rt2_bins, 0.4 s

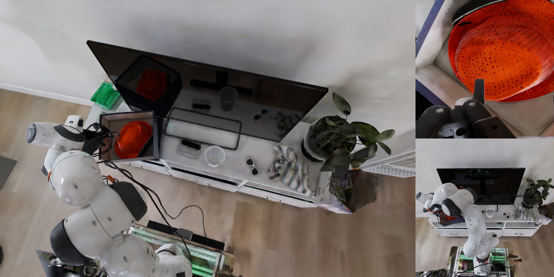R 432 438 303, 29 -26 -92, -74 55 -39, 58. Camera 253 -111 1329, 30 8 -95, 27 -96 0

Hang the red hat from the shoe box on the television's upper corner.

0 129 138 106 121 128 136 85
